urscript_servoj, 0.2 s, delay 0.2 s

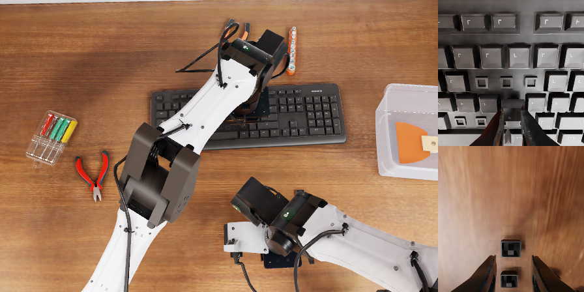R joints 48 85 42 -44 1 -44, 154 -82 35, 3 2 -100, 100 1 3, 27. L joints -35 146 132 -72 -3 -35, 423 -32 37, 6 1 -100, 1 -100 -1, 14. Camera 27 35 897, 36 -2 -93, -3 -100 1
servoj([0.8355, 1.4870, 0.7254, -0.7756, 0.0155, -0.7596]) # right
rq_move(182) # right
servoj([-0.6188, 2.5493, 2.3113, -1.2650, -0.0504, -0.6180]) # left
rq_move(216) # left

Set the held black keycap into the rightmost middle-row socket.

rq_move(184) # right
servoj([-0.6176, 2.5300, 2.3196, -1.2685, -0.0451, -0.6168]) # left
rq_move(223) # left
